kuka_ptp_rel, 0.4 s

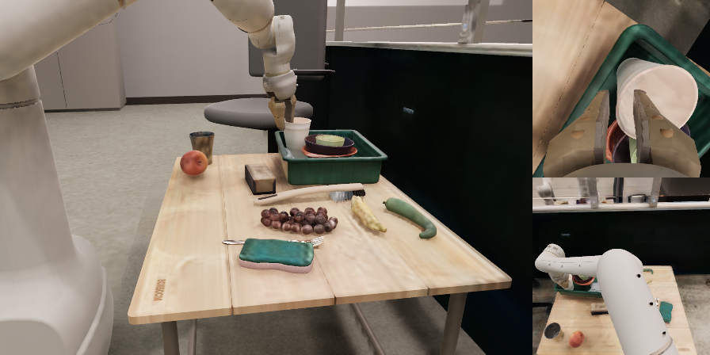R joints 22 61 57 58 -56 74 -43, 666 278 116, 19 9 -98, 88 42 21, 23. Camera 350 -874 361, 20 92 -33, 98 -22 0

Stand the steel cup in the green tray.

PTP_REL {A1 -0.62, A2 -2.60, A3 0.92, A4 1.09, A5 1.27, A6 1.64, A7 0.20}
GRIP(24.4)
